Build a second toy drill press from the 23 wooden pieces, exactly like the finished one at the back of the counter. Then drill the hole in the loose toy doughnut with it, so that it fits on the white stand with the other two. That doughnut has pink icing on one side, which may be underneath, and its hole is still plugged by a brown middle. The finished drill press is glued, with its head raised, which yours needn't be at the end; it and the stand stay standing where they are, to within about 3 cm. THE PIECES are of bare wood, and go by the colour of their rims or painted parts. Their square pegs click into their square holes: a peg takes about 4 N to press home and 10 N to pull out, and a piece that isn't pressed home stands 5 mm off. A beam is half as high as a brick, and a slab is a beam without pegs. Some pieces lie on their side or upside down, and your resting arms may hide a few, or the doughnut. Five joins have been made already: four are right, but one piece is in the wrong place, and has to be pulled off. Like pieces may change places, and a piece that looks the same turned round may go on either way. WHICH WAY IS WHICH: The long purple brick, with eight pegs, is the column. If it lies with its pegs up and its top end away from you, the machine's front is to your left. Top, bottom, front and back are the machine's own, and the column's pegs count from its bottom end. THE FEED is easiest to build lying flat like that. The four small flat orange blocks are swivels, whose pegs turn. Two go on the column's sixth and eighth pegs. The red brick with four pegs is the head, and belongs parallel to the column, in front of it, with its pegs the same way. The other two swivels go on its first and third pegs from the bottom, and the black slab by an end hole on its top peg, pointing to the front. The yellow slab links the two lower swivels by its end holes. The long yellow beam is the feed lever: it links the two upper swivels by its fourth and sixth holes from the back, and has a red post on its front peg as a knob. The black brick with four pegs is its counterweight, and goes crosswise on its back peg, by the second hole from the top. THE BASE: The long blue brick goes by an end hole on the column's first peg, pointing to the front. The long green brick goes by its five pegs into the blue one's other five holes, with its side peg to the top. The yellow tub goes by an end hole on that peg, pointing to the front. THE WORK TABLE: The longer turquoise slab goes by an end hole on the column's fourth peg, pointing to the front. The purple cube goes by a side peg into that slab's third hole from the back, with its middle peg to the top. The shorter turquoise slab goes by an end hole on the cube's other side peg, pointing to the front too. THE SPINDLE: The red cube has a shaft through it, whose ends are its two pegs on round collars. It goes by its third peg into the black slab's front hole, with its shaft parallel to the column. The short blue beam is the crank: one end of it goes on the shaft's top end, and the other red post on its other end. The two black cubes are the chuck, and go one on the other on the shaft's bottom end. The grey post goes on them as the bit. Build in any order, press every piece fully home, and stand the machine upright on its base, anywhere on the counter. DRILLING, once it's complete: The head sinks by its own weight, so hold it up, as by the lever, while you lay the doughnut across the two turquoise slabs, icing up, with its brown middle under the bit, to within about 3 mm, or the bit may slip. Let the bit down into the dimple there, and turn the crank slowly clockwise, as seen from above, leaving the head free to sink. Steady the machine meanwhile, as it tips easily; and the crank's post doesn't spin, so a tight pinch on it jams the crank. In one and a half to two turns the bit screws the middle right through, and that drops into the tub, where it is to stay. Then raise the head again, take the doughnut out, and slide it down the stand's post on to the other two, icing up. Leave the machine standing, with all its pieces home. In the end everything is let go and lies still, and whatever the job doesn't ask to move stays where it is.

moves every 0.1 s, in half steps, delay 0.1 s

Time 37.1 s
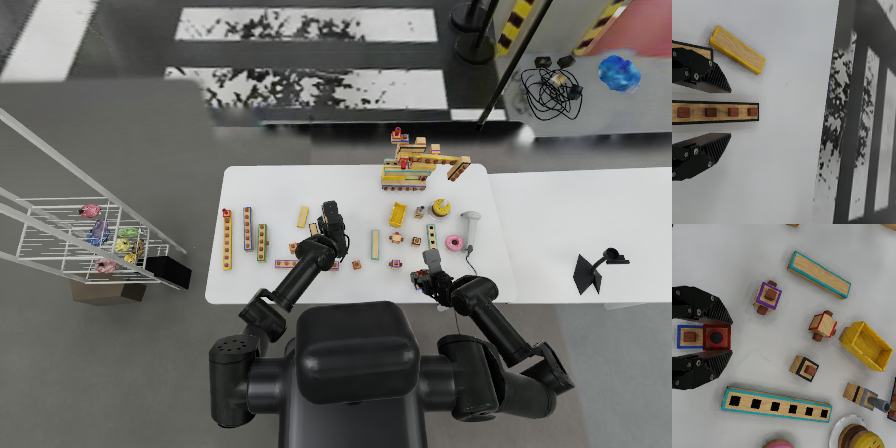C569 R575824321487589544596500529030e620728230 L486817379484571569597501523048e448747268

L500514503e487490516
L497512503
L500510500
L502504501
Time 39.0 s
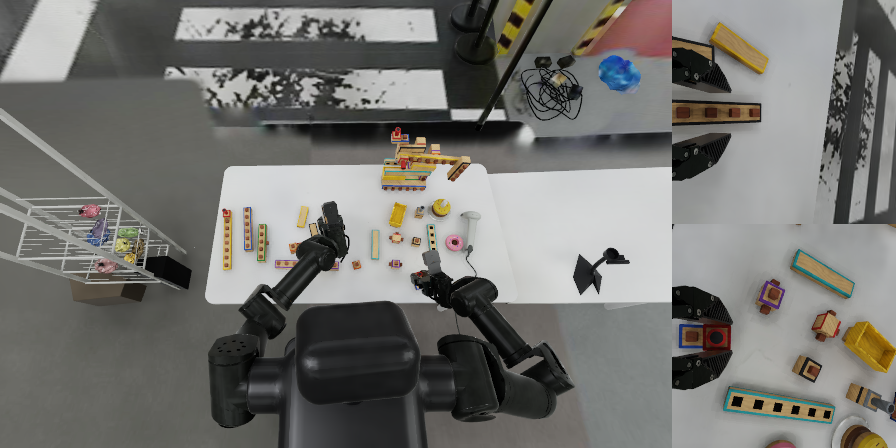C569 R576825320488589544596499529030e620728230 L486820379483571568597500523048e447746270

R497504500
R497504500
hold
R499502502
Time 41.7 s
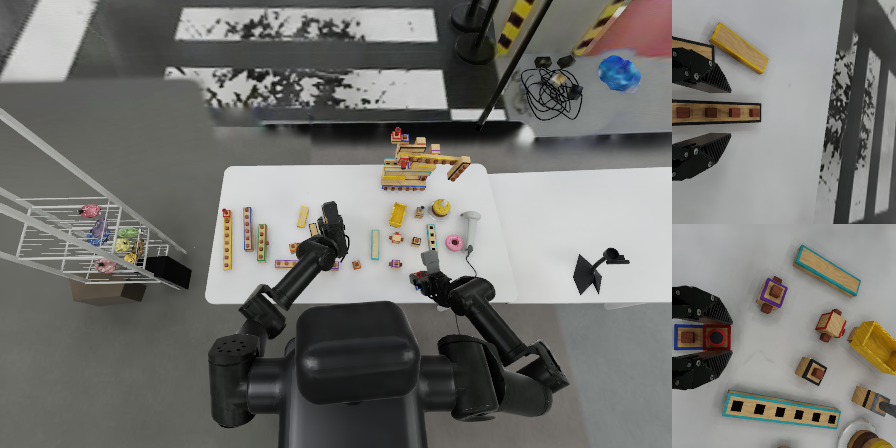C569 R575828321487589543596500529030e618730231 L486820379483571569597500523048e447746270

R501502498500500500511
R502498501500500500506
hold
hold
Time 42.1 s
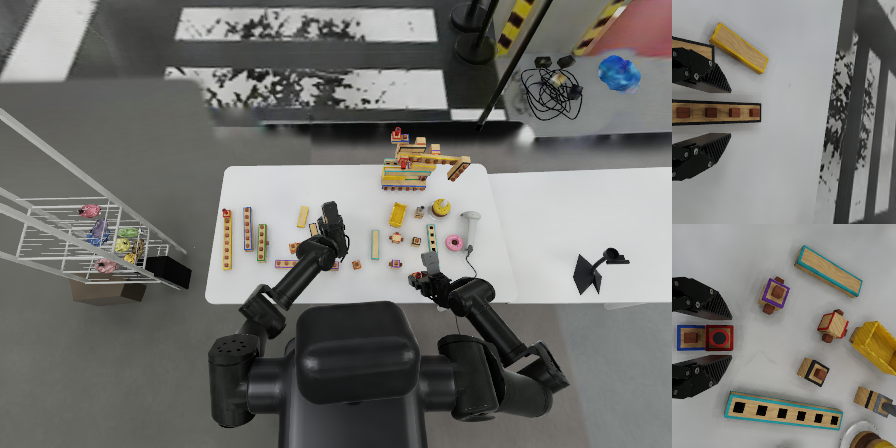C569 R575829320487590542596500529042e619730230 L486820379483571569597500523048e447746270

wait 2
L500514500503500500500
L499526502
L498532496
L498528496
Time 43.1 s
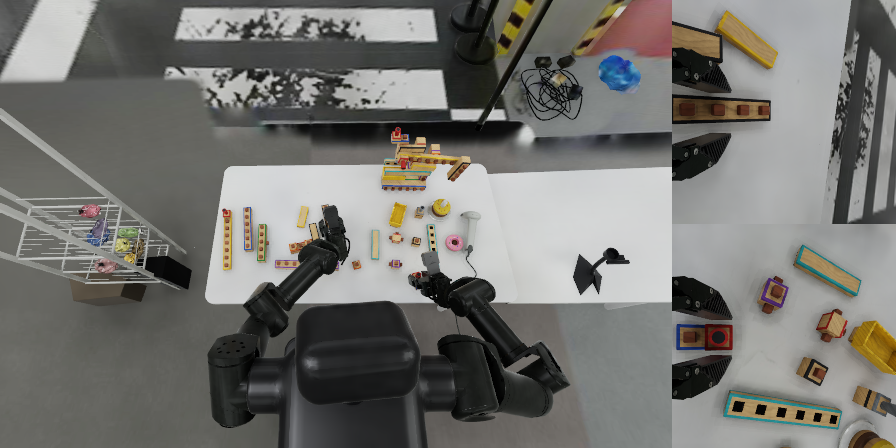C569 R575829320487589543596500529042e619730230 L486827379484570569597499523048e450745272

L498506499500500500460
L500502500500500500460
L500502500500500500461
L501502498500500500470
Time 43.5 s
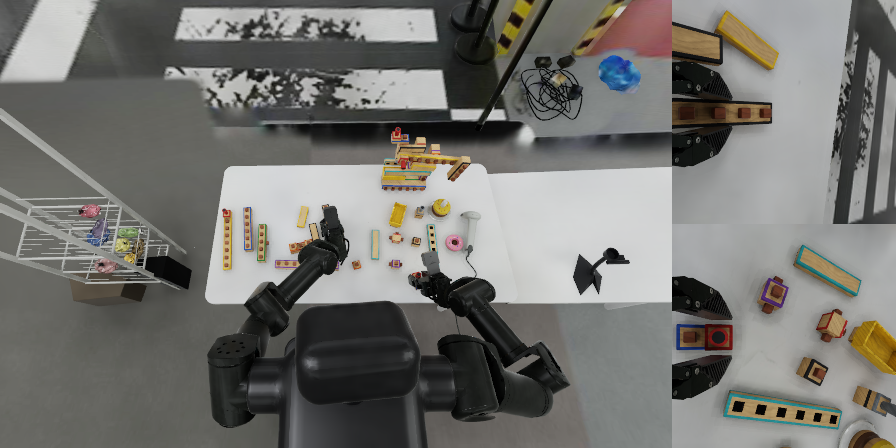C569 R575829320487589543596500529042e619730230 L486828379483570570597500523031e450744272

L500502497500500500470
L500502497499500502470
R500480500 L498478499
R500458500 L498454499498498499490
R503446503 L476432488501484498490
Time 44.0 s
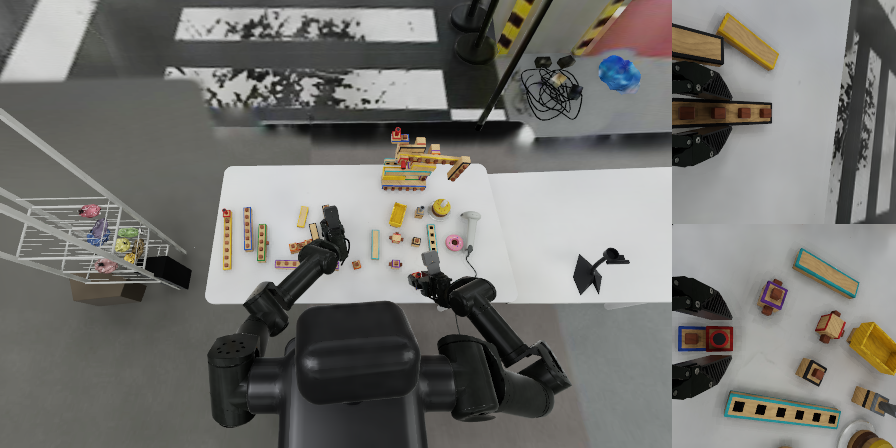C569 R575826320487590543596500529042e619729230 L486826379483571569597501523031e448744272

R502444501 L453426472501470498490e455506486
R480462509 L449444464501472498490e454506483
R458482517 L451456468503478500490
R442490520 L452464464500478500490
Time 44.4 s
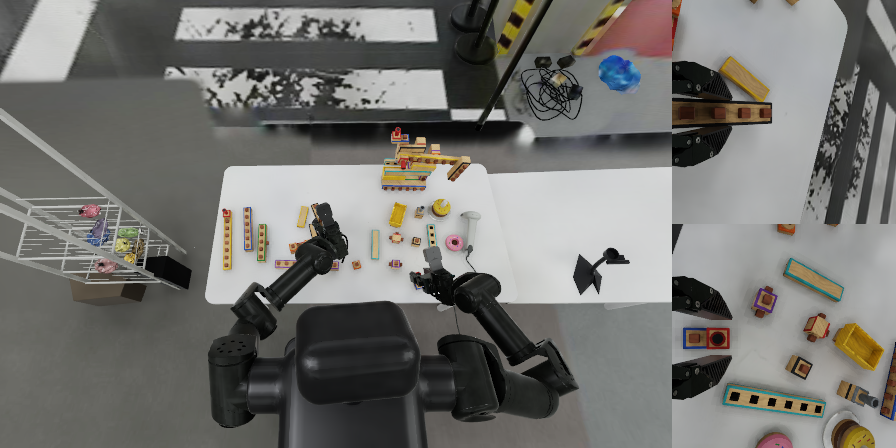C569 R573817321488590543596499529042e620728231 L477813373471570565591500540031e440746269

R437494524502500501506 L448466463500476500490
R430498526502500501506 L447468467501476498490
R426502525500500500505 L445470466500476497490
R452500518 L464482478501486498490
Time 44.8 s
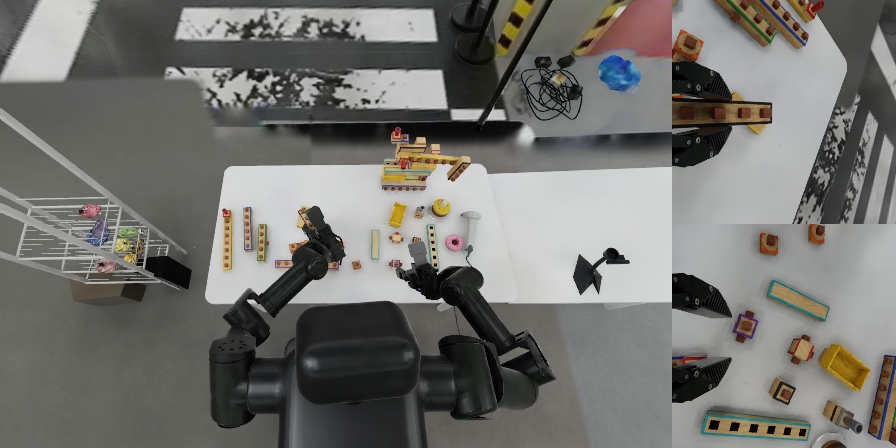C569 R561816326488589543596499528047e613736236 L467807366461570559583500555031e436748264

R452500518 L461486481501486498490
R444504521 L447486470500480500490
R424502523 L436480468500476500490
R453500516 L460488480500486500490
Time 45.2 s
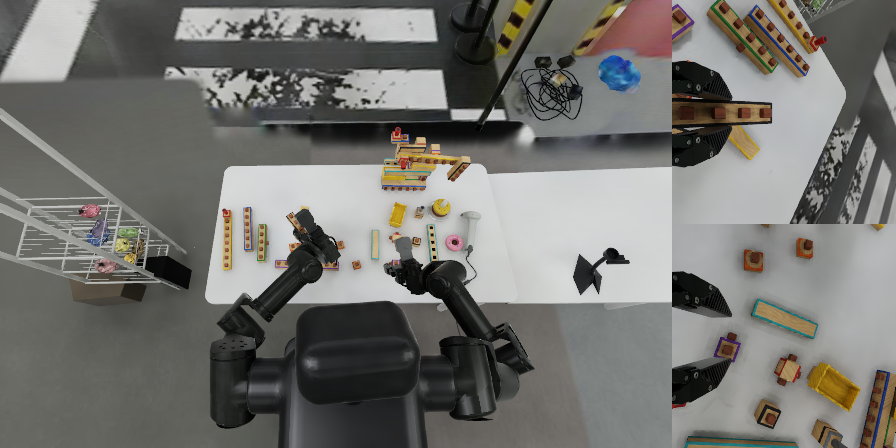C569 R550817330489589543596499528048e604742241 L458803360454570554576500565031e432749261

R453500516 L458492482500484500490
R444504521 L442494473500478500490e514518457
R423502525500500503500 L433494469501476498490
R453502516 L458500476500484497490
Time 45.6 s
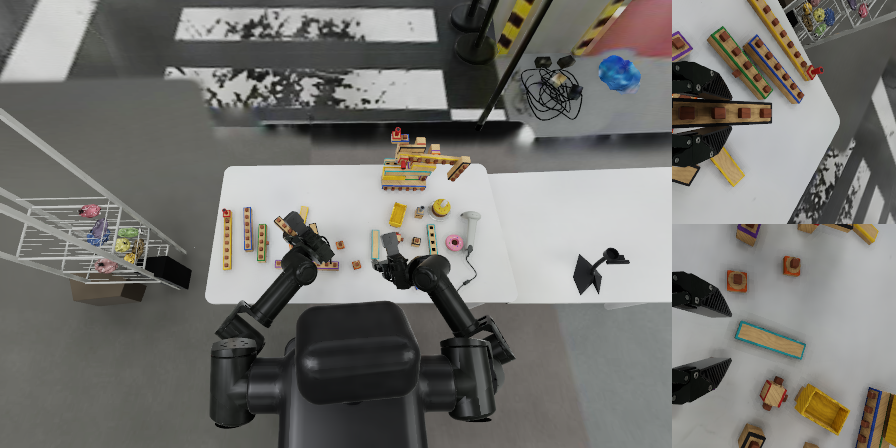C569 R539817334488589543596499528048e595747247 L448801356447570548567500574031e432751255

R455502515 L455504476498484499490
R445504523 L443502475498478499490
R426504525 L431504467498474499490
R455502515 L455504479498484499490
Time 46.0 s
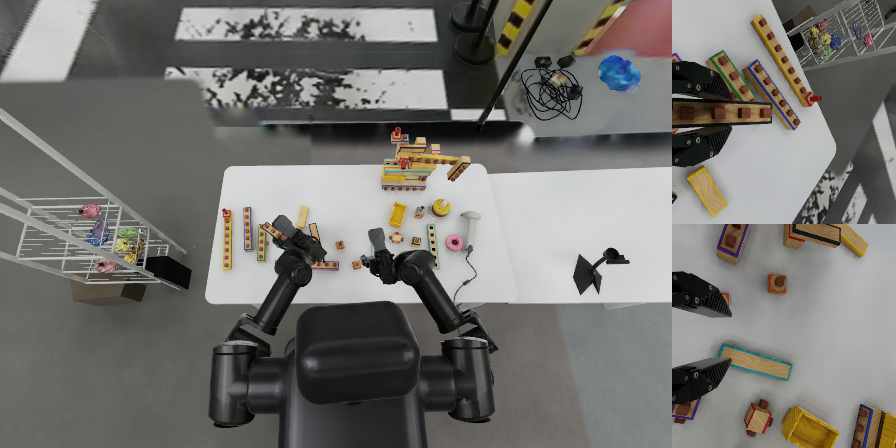C569 R528817338488589544596500527048e586749252 L438801351442570541557500582031e437754248

R455502515 L455506479498484499490
R444506524 L442506476500480500490
R426506525 L429508470500476500490
R455502517 L454506481500484500490
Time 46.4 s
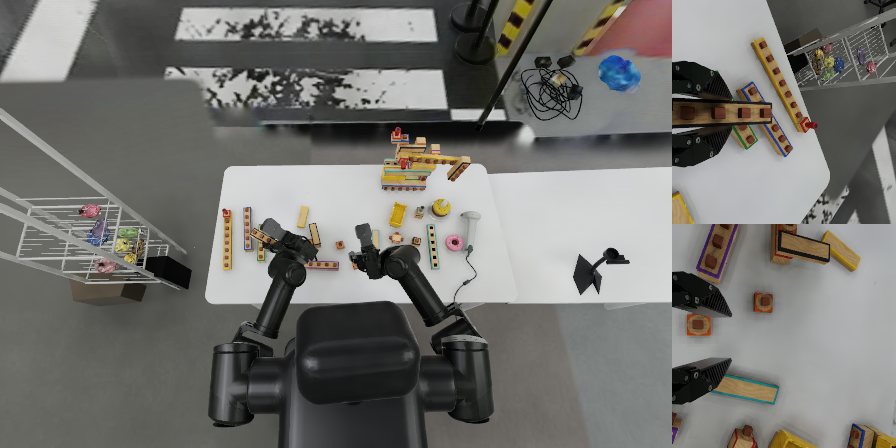C569 R517818341488589544596500528048e578750257 L428802347437570533546500589031e439755245

R459504516500502500500 L454508481500482500490
R451508522e474490538 L442512476500478500490
R434508521e472486547 L427514472498474499490
R455514523 L427514472498474499490
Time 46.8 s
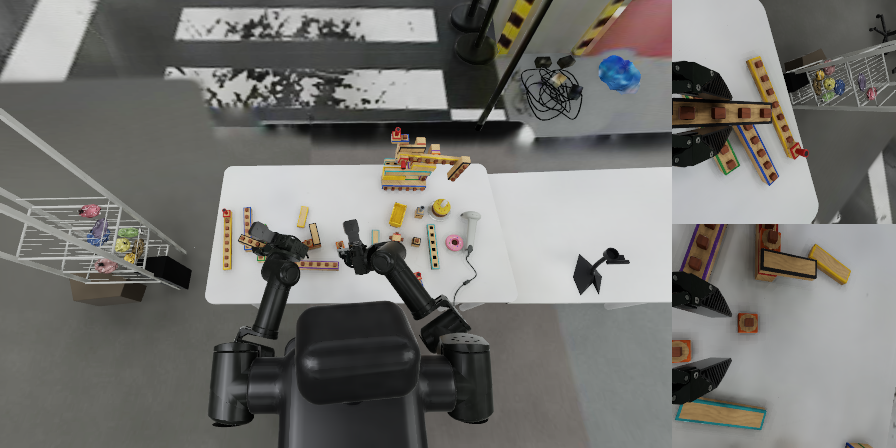C569 R507820345488589544597501526048e571750263 L417804343434571525534499594031e440755243

R468518520 L427514472500474500490
R476520517 L427514472500474500490
R484520513 L429516473500474500490
R491520511e505488525 L429516473500474500490
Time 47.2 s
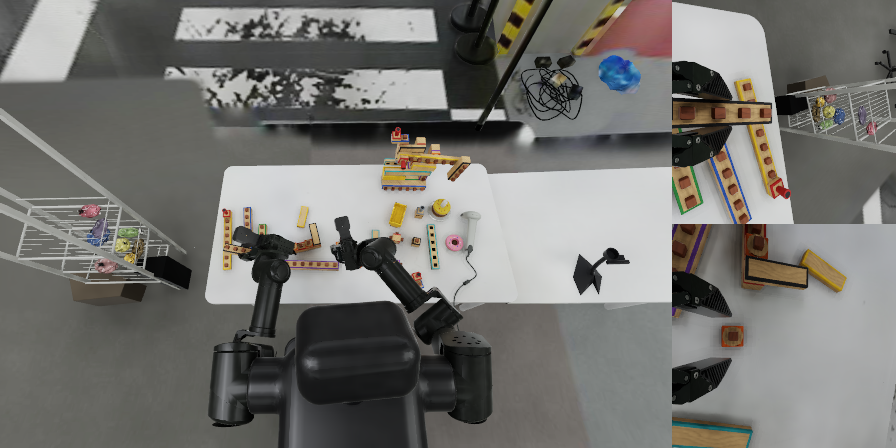C569 R501823349488589544596500526048e566748268 L403808337431571512517499599031e440755244

R498520509e510486526 L431516474499476502490
R504510508 L432516476499476502490
L440516479500478500490
L449514484502482501490
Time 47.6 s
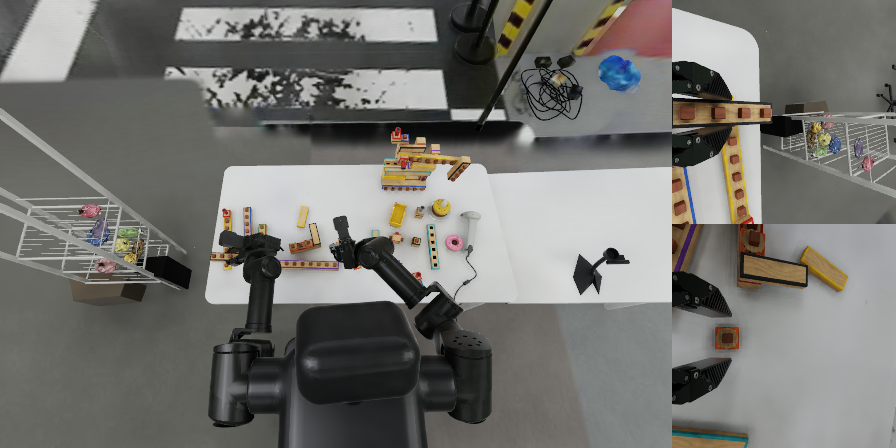C569 R500826351488589544596500526048e567746271 L391812332430571500500500600031e439754247

L465508489502488501490
Re514490514 L475514493500490500490
Re516490515 L481518495500492500490e486494514
R507502503 L484518495500492500490e486494514
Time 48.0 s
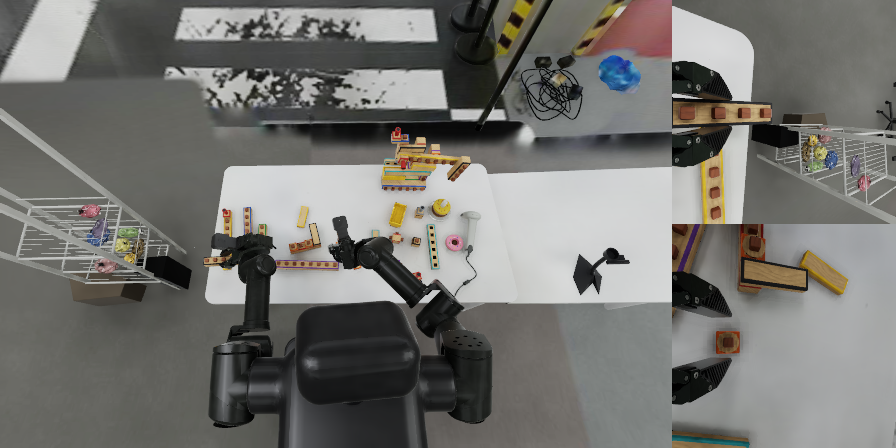C569 R499826351487589543596501527048e568745273 L385815330430571495492499600031e438754249

L487512497
L493508499500496500490
L496508499
Re514490514 L497510500
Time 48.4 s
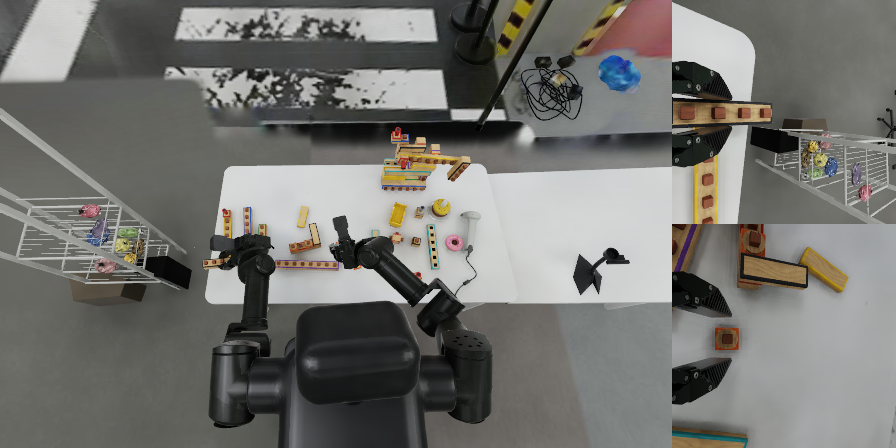C569 R500826351488589544596500527048e568745273 L383818329430571492489500599031e437753251

Re515488517 L499514502
R505500504 L497514500
L497506500e486496504
Le486498501
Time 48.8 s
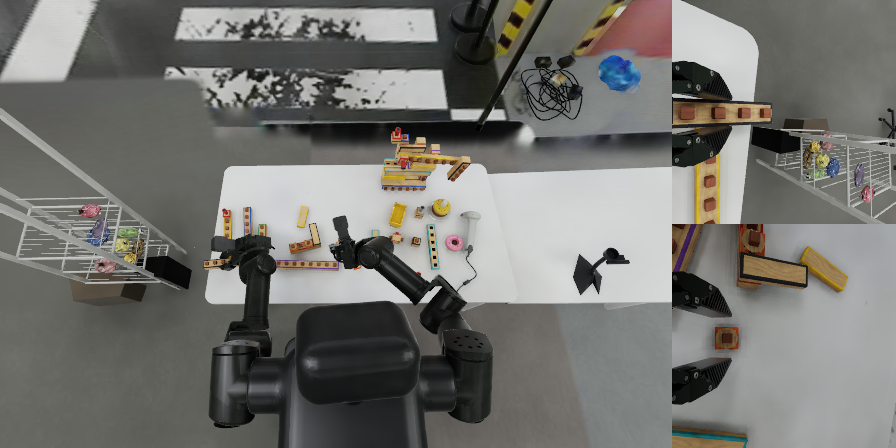C569 R500826351488589544596500527048e570744275 L383821329430571492488500599031e437753252

L496496502
hold
hold
L497496500
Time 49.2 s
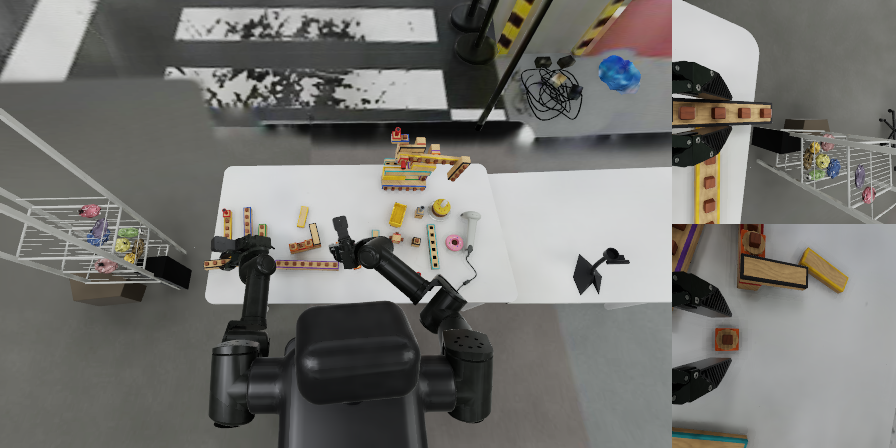C569 R500826351488589544596500527048e570743275 L383821329430571492488500599031e436753252

hold
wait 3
L500502497500500503490
L498504496
L501506496
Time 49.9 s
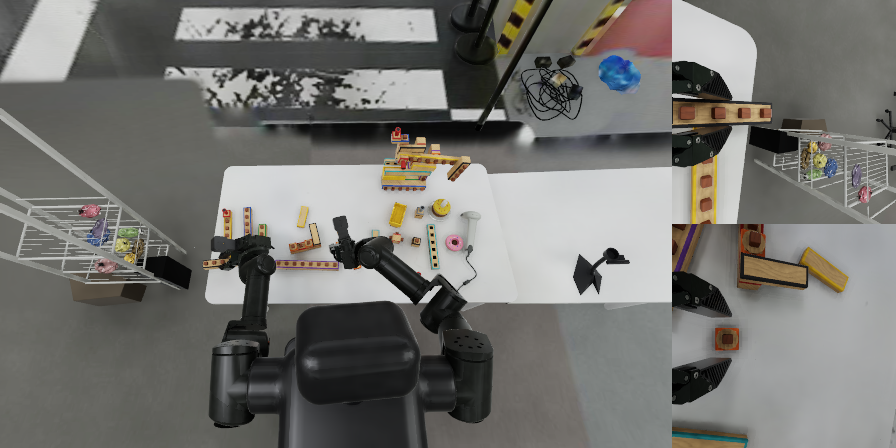C569 R500826351488589544596500527048e570743275 L382820329429570492488499599031e436753252

L504506498
L503506500
L503506500
L503506500
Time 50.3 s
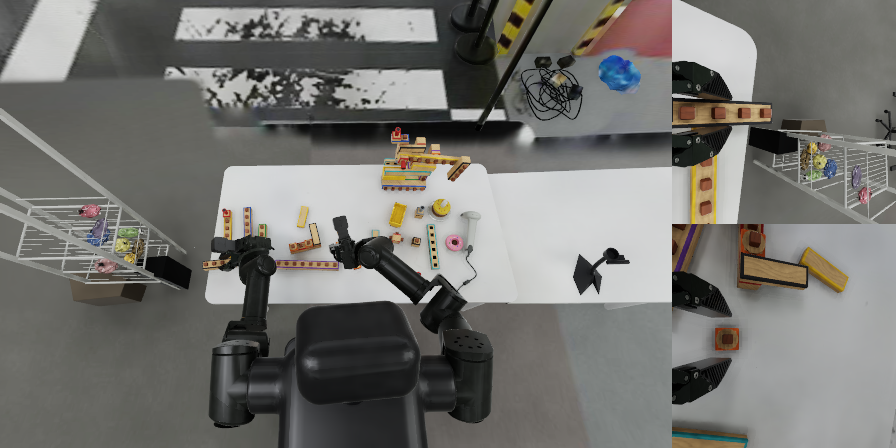C569 R500826351488589544596500527048e570743275 L382821329429570492488499599031e436753252

L503506500e489498501
L502504501e487496503
L497502500
hold
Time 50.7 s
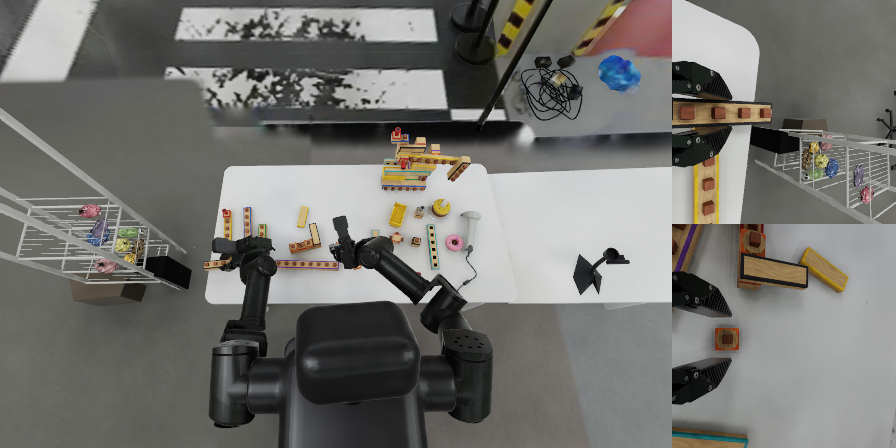C569 R500826351488589544596500527048e570743275 L383822329429570492488499599031e435752252

L497502503
L497502503
L497504503
hold
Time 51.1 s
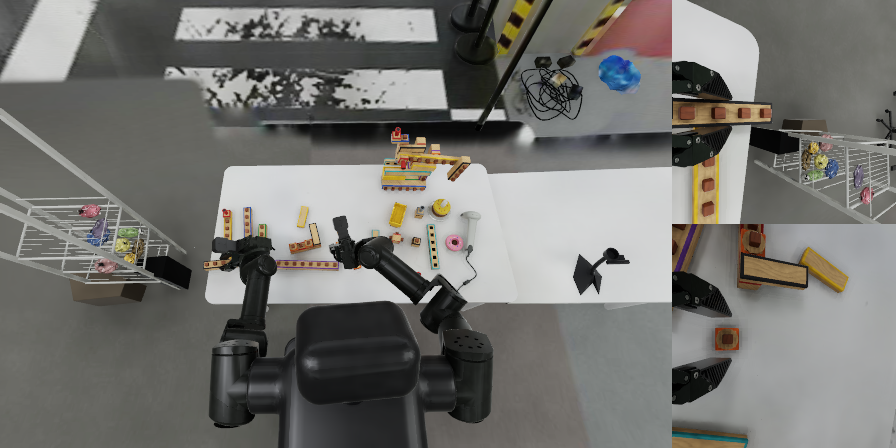C569 R500826351488589544596500527048e570743275 L382822329429570492488499599031e435752253

hold
hold
hold
L502504501
L503508500499502502490
